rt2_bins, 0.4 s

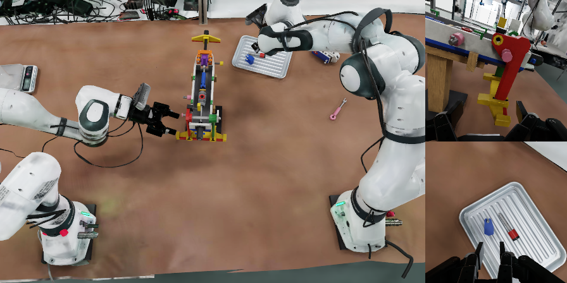R 695 -229 119, 24 14 -96, 63 -78 4, 29. L 306 122 165, -20 -93 -31, -94 10 33, 84. Camera -271 20 1221, 43 -2 -90, -4 -100 0

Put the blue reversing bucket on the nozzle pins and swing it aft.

0 131 130 117 128 129 127 170 128 128 128 128 128 128 12
